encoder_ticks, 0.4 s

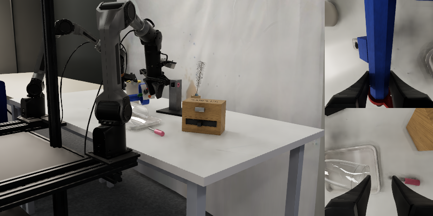R joints 20 91 -65 5 53 27, 306 -129 142, 22 16 -96, -4 -98 -17, 35. L joints -31 109 -70 27 59 -19, 352 212 67, 18 37 -91, -38 -83 -41, 32. Camera -523 -1103 349, 65 73 -20, 75 -66 0
2275,3084,1306,2102,2651,2359,35,1690,3292,1250,2358,2720,1831,32

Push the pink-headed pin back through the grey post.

2241,3082,1341,2130,2658,2466,34,1703,3227,1227,2343,2617,1860,0
